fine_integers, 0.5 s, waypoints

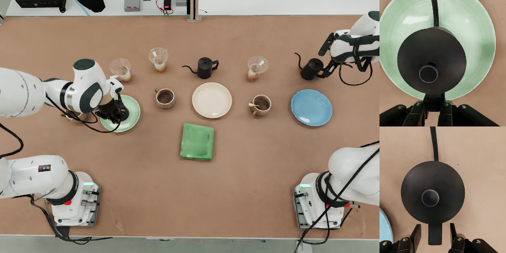R 560 -649 65, 0 0 -100, 81 -58 0, 46. L 293 368 72, -17 -1 -98, 2 -100 1, 18. Camera -92 12 1041, 35 1 -94, 1 -100 -1
56006,-64939,6481,-27901,-14351,5,4645,29326,36849,7207,31208,296,-2743,1836

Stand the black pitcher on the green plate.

55827,-64934,6623,-27891,-14378,-4,593,29326,36849,7207,31208,296,-2743,4043
